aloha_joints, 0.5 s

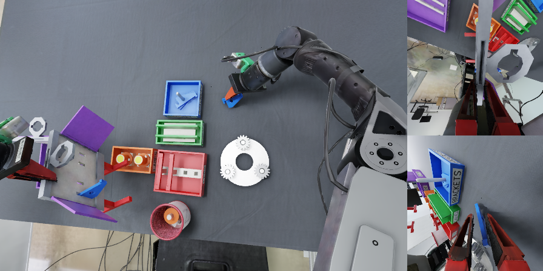R joints 20 154 -126 34 -68 -5, 495 -170 37, -22 63 -74, 24 -70 -67, 19. L joints -55 136 -52 -33 81 -106, 271 161 310, -34 -21 -92, 40 -92 7, 12. Camera 297 -210 676, 13 19 -97, 1 -98 -19
[-0.960, 2.376, -0.915, -0.573, 1.417, -1.848, 0.14, 0.345, 2.693, -2.195, 0.590, -1.190, -0.088, 0.23]

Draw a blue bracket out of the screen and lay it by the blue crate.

[-0.890, 2.629, -1.290, -0.519, 1.415, -1.883, 0.00, 0.397, 2.633, -2.126, 0.654, -1.223, -0.166, 0.25]
